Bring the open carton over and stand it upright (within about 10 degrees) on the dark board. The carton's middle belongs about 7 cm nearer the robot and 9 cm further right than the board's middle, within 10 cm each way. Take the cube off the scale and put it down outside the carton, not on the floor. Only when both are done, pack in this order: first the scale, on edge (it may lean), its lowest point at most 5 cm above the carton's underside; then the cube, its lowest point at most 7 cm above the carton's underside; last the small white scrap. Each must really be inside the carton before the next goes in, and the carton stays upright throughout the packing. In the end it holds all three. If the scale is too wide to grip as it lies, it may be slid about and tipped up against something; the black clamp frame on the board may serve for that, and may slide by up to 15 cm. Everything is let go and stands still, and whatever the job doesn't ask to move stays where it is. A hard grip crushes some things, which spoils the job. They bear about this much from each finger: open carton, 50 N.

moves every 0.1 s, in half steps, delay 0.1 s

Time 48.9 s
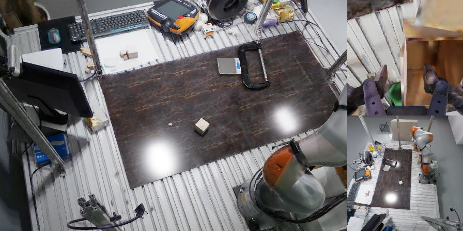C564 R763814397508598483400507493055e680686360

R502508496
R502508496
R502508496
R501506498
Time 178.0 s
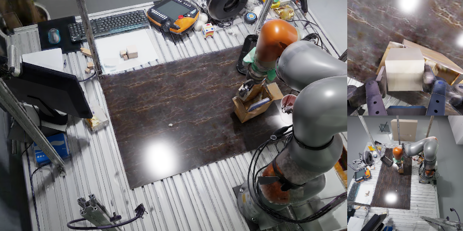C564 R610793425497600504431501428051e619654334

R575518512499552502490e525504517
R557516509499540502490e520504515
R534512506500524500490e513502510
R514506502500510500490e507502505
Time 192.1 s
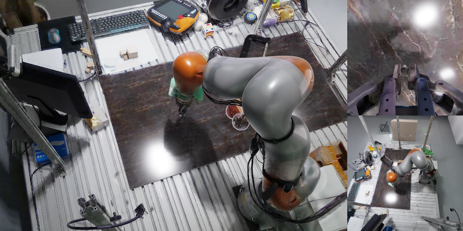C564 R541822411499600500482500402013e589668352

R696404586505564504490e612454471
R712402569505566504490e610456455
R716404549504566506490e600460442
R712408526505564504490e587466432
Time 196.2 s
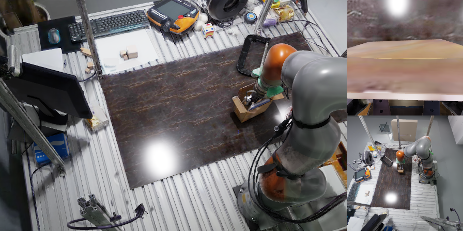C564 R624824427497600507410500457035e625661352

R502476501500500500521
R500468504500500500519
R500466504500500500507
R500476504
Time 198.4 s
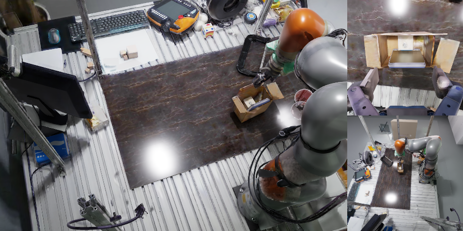C564 R624780427497600506410500457079e624653329

R500500500
hold
hold
hold
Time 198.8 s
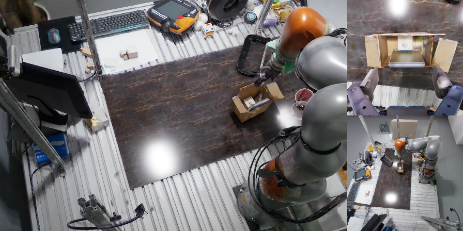C564 R624779427497600507410500457079e624653328

hold
hold
hold
hold
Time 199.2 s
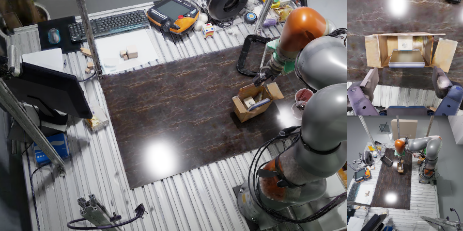C564 R624779427497600507410500457079e624653328

hold
hold
hold
hold
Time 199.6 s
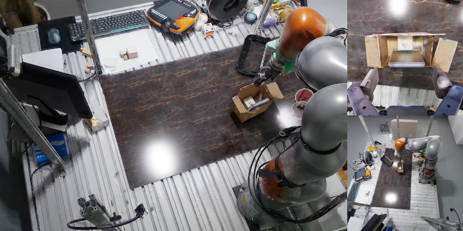C564 R624779427497600507410500457079e624653328

done
